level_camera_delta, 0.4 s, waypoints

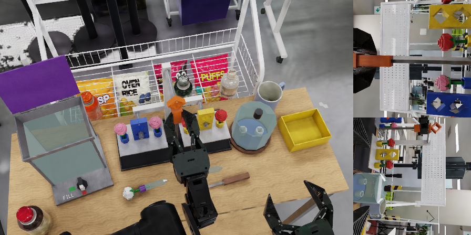R 263 835 278, -34 -1 94, 94 -4 34, 94. L 0 747 420, -23 -2 97, -97 1 -23, 19. Camera 1088, 0 88 48, 100 0 0

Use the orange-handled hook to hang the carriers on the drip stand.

L500515501499501500486
